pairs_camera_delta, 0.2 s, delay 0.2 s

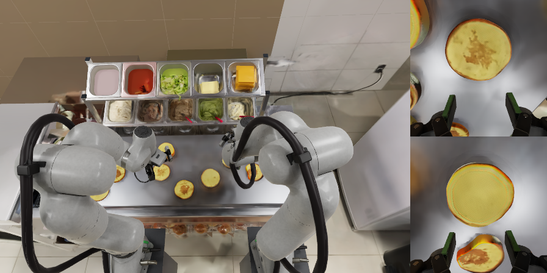R 183 127 1265, 3 54 84, 50 -73 46, 69. L -278 179 1241, -12 58 81, 38 78 -50, 70. Camera 1189, -2 -54 -84

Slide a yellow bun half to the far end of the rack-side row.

R: position x=+0 y=+5 z=+9 rotation rx=+0.1 ry=+0.0 rz=+0.2 grip=+1 | L: position x=+1 y=+5 z=+11 rotation rx=+0.0 ry=+0.3 rz=+0.9 grip=+1
